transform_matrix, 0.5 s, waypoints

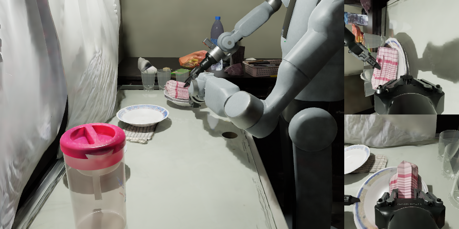R 439 -446 72, 69 22 -69, 17 -98 -14, 38. L 405 -308 40, 22 -84 -50, -13 48 -87, 3. Camera 359 1105 553, 8 -92 -38, -100 -9 0
right matrix: 0.705 0.171 0.688 0.439 0.021 -0.975 0.221 -0.446 0.709 -0.141 -0.691 0.072; gripper: 0.038
left matrix: -0.966 -0.126 0.225 0.405 -0.258 0.483 -0.837 -0.308 -0.003 -0.866 -0.499 0.040; gripper: 0.003

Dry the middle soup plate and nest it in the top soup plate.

right matrix: 0.653 0.183 0.735 0.465 -0.021 -0.966 0.259 -0.402 0.757 -0.184 -0.627 0.068; gripper: 0.033
left matrix: -0.966 -0.128 0.224 0.405 -0.258 0.489 -0.833 -0.307 -0.003 -0.863 -0.506 0.038; gripper: 0.000
